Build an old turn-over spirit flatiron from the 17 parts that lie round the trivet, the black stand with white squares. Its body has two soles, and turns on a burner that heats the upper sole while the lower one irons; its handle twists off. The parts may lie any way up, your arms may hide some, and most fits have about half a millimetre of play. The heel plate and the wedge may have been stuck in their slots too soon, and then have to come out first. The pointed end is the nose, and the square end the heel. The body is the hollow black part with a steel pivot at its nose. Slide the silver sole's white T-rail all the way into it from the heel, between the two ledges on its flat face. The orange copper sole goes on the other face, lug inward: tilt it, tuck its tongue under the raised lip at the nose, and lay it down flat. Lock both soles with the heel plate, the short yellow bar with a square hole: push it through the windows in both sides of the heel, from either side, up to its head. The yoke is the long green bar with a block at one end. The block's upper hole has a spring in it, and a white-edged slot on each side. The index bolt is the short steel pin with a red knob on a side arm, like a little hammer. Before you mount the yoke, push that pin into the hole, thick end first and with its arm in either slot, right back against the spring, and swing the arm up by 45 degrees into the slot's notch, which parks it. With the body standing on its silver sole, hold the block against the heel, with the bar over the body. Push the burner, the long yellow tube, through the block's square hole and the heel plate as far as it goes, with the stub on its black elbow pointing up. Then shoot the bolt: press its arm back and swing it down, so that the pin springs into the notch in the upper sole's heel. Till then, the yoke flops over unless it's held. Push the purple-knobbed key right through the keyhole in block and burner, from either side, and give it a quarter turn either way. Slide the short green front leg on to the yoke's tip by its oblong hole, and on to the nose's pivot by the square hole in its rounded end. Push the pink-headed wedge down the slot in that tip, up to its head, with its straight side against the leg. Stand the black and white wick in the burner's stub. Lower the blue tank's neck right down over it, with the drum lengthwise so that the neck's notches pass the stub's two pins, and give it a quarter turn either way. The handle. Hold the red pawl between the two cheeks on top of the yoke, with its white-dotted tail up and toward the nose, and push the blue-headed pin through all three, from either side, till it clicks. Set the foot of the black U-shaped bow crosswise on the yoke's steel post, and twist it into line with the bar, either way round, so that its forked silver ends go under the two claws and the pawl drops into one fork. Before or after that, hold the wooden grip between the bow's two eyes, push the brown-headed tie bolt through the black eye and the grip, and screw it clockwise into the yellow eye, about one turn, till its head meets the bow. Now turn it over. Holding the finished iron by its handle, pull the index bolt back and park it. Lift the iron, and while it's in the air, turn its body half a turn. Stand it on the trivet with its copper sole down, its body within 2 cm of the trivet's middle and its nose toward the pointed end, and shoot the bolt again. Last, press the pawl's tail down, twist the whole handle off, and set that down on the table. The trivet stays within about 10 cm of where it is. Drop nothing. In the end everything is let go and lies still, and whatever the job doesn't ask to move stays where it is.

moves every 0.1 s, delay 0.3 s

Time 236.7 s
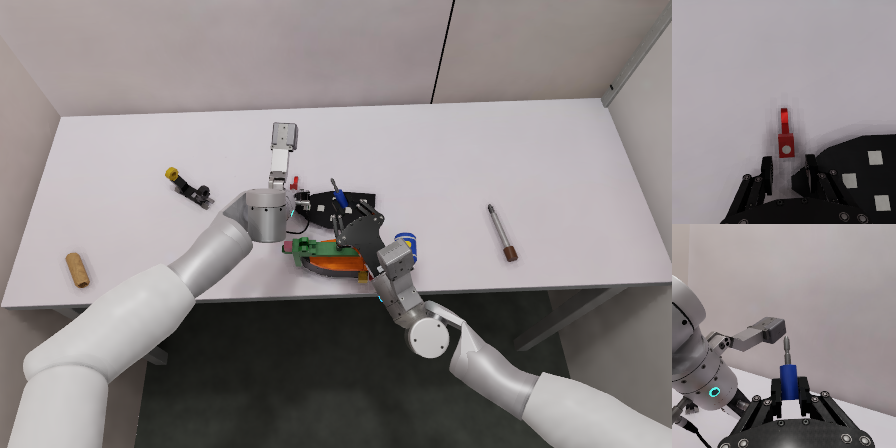C562 R502666352450475583587485548015e596657250 L478707380505577564600500492032e426639275

L499505506501500500468
L499501502501500500468
L499500500500500500481
L500500500500500500485
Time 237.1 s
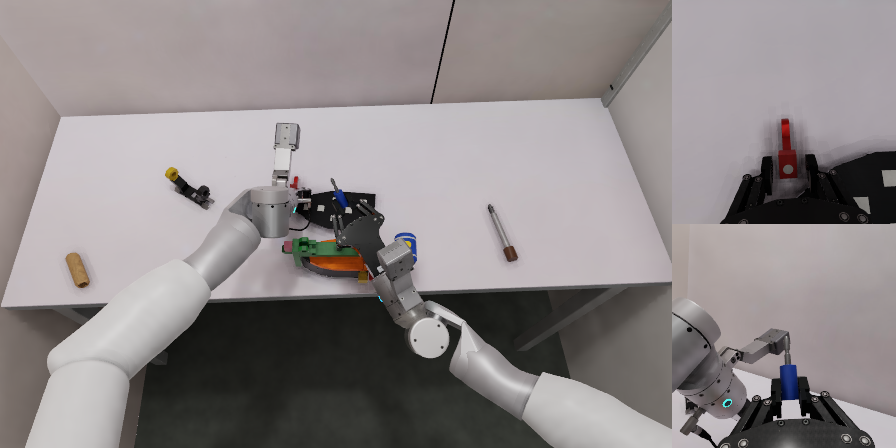C562 R502666352450475583587485548015e596657250 L478712384505577564600500492025e431639277

L500500500500500500485
L500500500500500500485
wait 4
L500490500
L500481500
L500478502
L501482501
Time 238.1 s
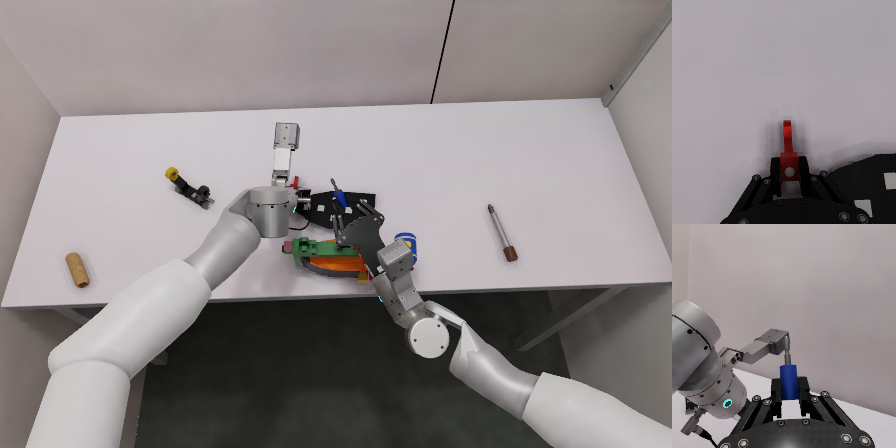C562 R502666352450475583587485548015e596657250 L478712384505577564600500492016e431639277

L500490501
L501496501
hold
hold
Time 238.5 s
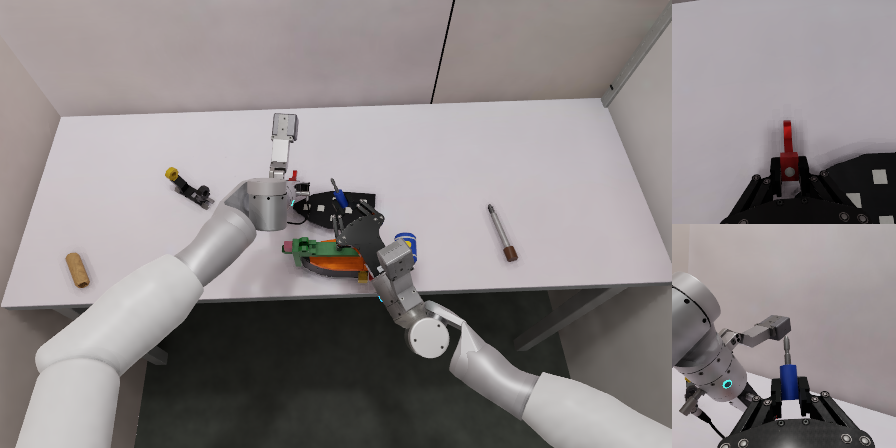C562 R502666352450475583587485548015e596657250 L477706384505577564600500492016e429637277

hold
R496506494492500505490 L504494499501508502490
R493513488485500511490 L509490497502515504490
R486520476477500517490 L513482494504525508490
R483526471470501520490 L518477491505532510490
R477526463467500520490 L516475488505533514490
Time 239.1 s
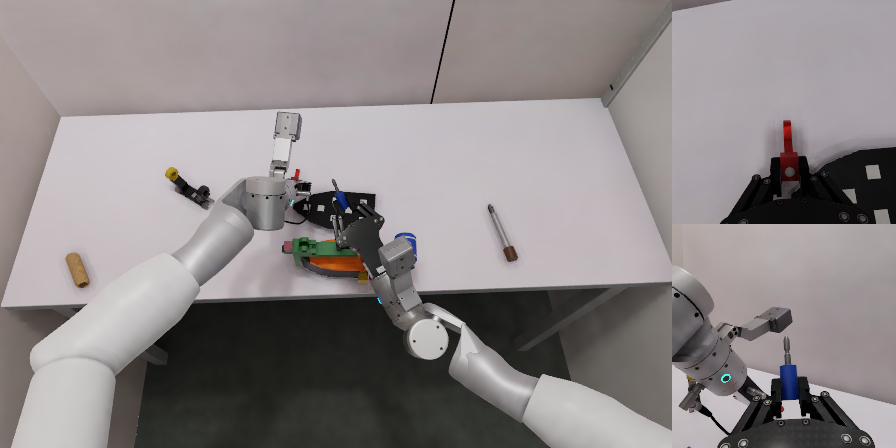C562 R502668351452479585587493548015e596658249 L479704384509576564599502484016e427635277

R476525460466500519490 L515475486505533516490
R476523454467499518490 L513476484504532519490
R477522450468498517490e495515475 L509478484504530521490
R480521461472500513490e490515480 L508479482504530522490
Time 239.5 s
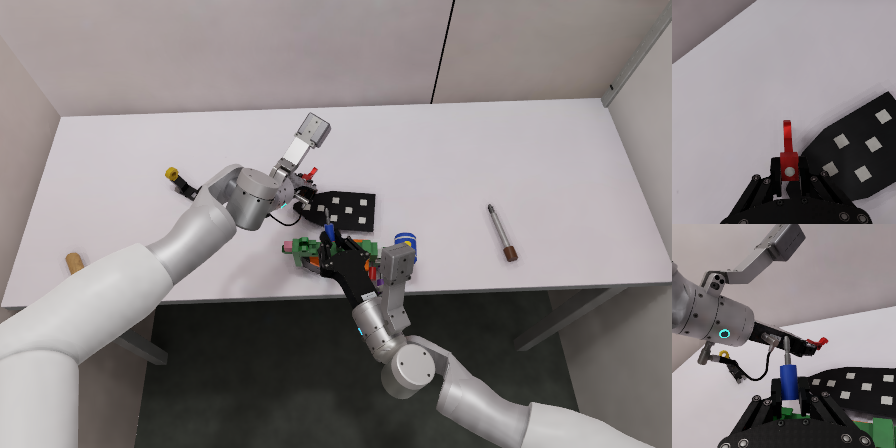C562 R495680339456507590584538538015e595662243 L487696379525575561580519443016e420626278

R483519474476501509490 L507480480504529524490
R487511490484501505490 L504477470498528522490e503460501
R491505500490501503490 L501474460492527519490e502458497
R495501503495500502490 L492475454485517509490
